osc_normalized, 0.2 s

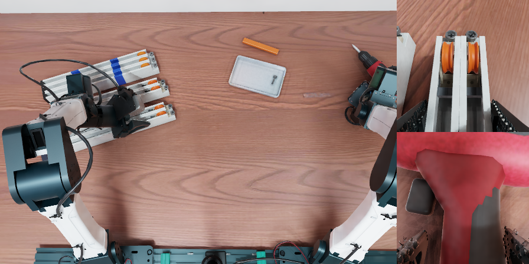R 437 -451 21, 51 -42 -75, -68 -74 -5, 61. L 379 199 44, 25 -73 -63, -95 -32 -1, 42. Camera 21 10 900, 34 4 -94, 1 -100 -4

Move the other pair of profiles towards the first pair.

[-0.037, -0.002, 0.009, -0.008, 0.034, -0.011, 0.59, 0.000, 0.000, 0.000, 0.000, 0.000, 0.000, 1.00]
